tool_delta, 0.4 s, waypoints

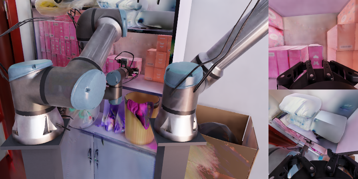R 58 -77 952, -7 85 52, 100 3 9, 88. L 10 310 1246, 36 5 93, 93 1 -36, 39. Camera 373, 2 35 94, 100 -5 0

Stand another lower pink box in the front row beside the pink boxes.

L529478369496501501461
